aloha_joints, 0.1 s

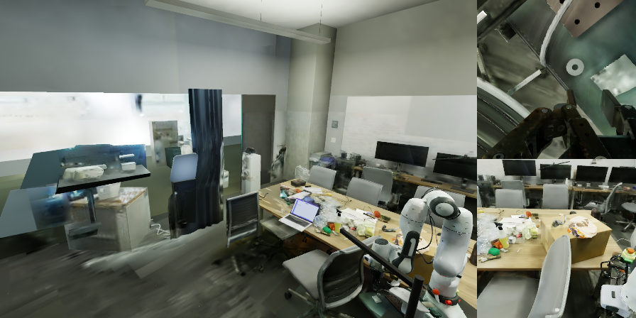R joints 28 3 22 -170 -15 170 12, 175 252 40, -2 -3 -100, -80 61 0, 33. Camera -878 1262 1215, 96 -12 -26, -12 -99 0
[0.495, 0.055, 0.391, -2.963, -0.254, 2.970, 0.213, 0.38]

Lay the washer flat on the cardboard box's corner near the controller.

[0.511, 0.072, 0.310, -2.996, -0.407, 3.017, 0.316, 0.38]
